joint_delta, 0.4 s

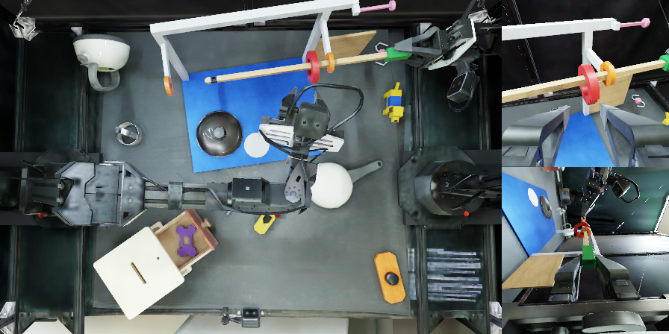R joints -98 8 41 79 101 131, 271 -288 226, -14 99 1, 1 0 100, 20. L joints -1 40 -36 71 79 -93, 183 -112 225, 92 -19 -34, -20 -98 1, 33. Camera 3 -10 870, 6 1 -100, 0 -100 -1

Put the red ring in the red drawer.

R500500500500500500488 L502513500498494503501
